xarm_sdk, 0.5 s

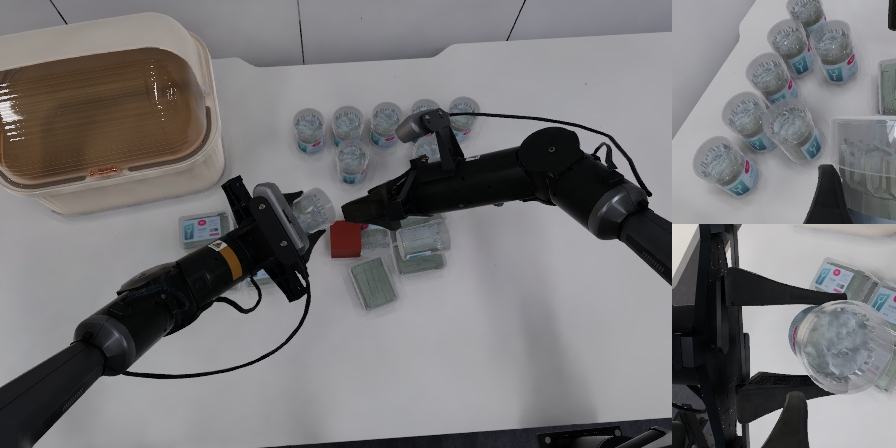R 334 -32 231, 11 84 -53, 52 -51 -69, 71. L 336 48 197, 56 -66 -51, -83 -43 -35, 49. Camera 85 28 845, 34 -3 -94, -9 -100 0
right.set_servo_cartesian([334.3, -32.2, 231.3, -127.8, -29.3, 13.5])
right.set_gripper_position(611)
left.set_servo_cartesian([336.2, 48.0, 196.5, -145.2, -51.7, -91.3])
left.set_gripper_position(421)

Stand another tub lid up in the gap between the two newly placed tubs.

right.set_servo_cartesian([335.1, -11.6, 230.7, -124.1, -29.6, 14.3])
right.set_gripper_position(612)
left.set_servo_cartesian([334.2, 44.9, 203.3, -144.4, -53.2, -92.4])
left.set_gripper_position(374)
